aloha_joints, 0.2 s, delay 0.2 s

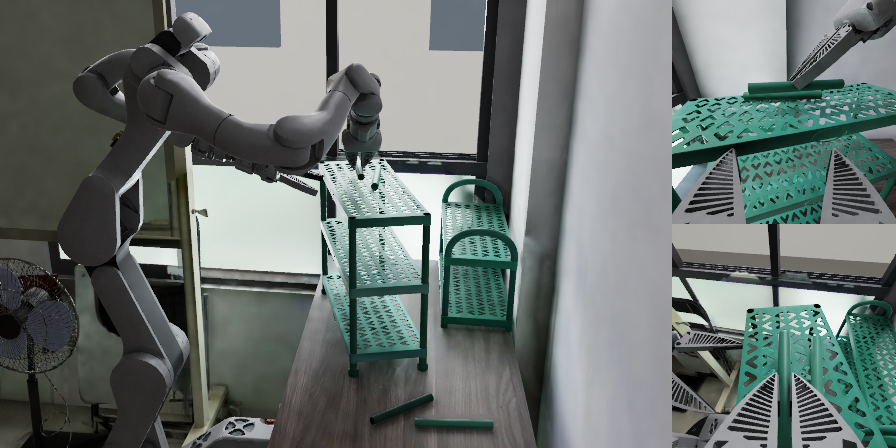R joints 19 -22 -64 -107 44 -61 43, 406 231 495, -10 70 -71, 99 14 0, 15. L joints 141 -5 -9 -159 -5 -2 -7, 287 263 420, 93 0 -36, -1 -100 -3, 118. Camera 538 -1770 1049, -9 94 -34, 100 10 0
[2.464, -0.083, -0.150, -2.769, -0.090, -0.029, -0.124, 0.99, 0.339, -0.385, -1.114, -1.865, 0.774, -1.068, 0.753, 0.12]

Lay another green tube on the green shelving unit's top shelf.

[2.464, -0.083, -0.150, -2.769, -0.090, -0.029, -0.124, 0.99, 0.286, -0.366, -1.145, -1.863, 0.750, -1.044, 0.713, 0.00]
